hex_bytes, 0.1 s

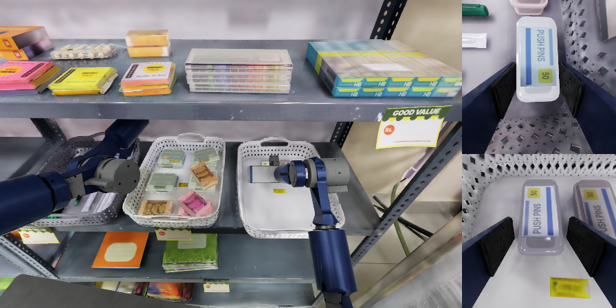R 123 528 490, 0 74 68, 100 0 1, 59. L -383 527 589, -51 86 5, -2 -7 100, 44. Base. Head 10 42. Camera 552, 0 67 75, 100 0 0

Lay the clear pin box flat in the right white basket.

85D7E877D7F78217925138387FE7C47EC8757DAFFF800800800800800
